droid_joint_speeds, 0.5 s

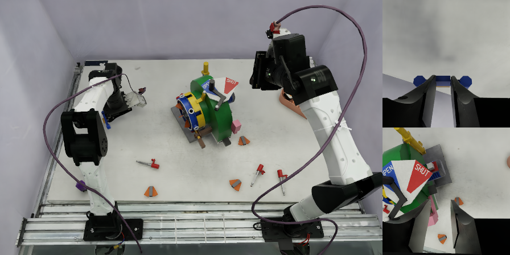R joints 19 88 110 -60 3 16, 364 -170 351, 76 20 -61, 12 -98 -17, 29. L joints 0 121 102 -64 -6 67, 421 356 74, 11 10 -99, -91 -40 -14, 21. Camera -165 18 971, 51 2 -86, -1 -100 -2

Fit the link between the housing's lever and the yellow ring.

[0.00, 0.00, 0.00, 0.00, 0.00, 0.00, 0.65, -0.14, -0.35, -0.27, 0.12, 0.20, -0.23, 1.00]
